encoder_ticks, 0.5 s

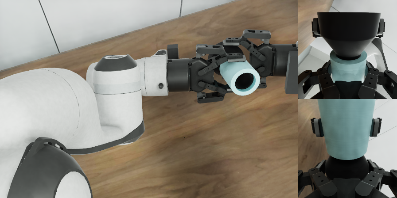R joints -15 20 -13 -133 88 96 104, 531 -266 117, 47 86 -18, 53 -11 84, 79. L joints -1 46 -29 -101 -82 102 -25, 469 -255 158, -37 -92 12, 54 -11 84, 60. Camera 154 73 827, 43 -16 -89, -35 -94 0
1877,2274,1897,534,3049,3140,3234,79,2032,2569,1717,897,1111,3206,1762,60

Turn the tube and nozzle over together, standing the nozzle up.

1874,2286,1874,567,2963,3155,3504,39,2006,2616,1709,950,1080,3206,1510,20
